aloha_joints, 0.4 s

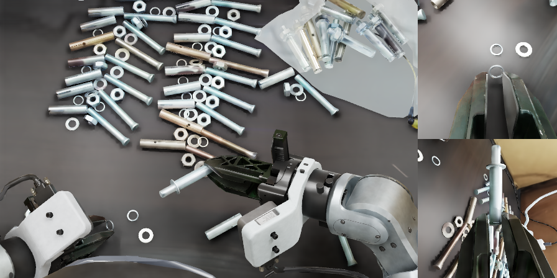R joints -30 -20 4 18 -35 -56 48, 269 -9 90, 24 90 -35, 53 18 83, 10. L joints 3 59 -19 -25 -30 21 -20, 206 115 18, 46 -61 -64, -79 -61 1, 12. Camera 85 -19 759, 31 3 -95, 9 -100 0
[0.059, 1.030, -0.334, -0.433, -0.529, 0.362, -0.357, 0.15, -0.529, -0.344, 0.078, 0.317, -0.614, -0.981, 0.843, 0.12]

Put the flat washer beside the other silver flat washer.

[0.059, 1.027, -0.337, -0.428, -0.523, 0.359, -0.357, 0.09, -0.529, -0.344, 0.078, 0.317, -0.614, -0.981, 0.843, 0.00]
